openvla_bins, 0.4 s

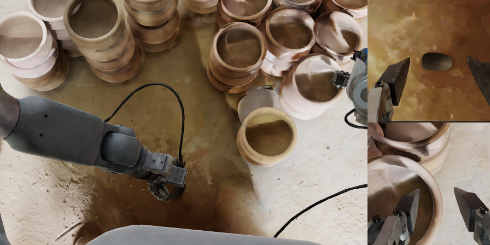R 415 -112 1080, 16 -21 97, 96 25 -10, 44. L -15 164 1122, 42 37 83, -25 93 -28, 66. Camera 1197, 0 -30 -96

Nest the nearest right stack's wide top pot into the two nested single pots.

128 136 151 127 128 128 99 128 128 128 128 128 128 168
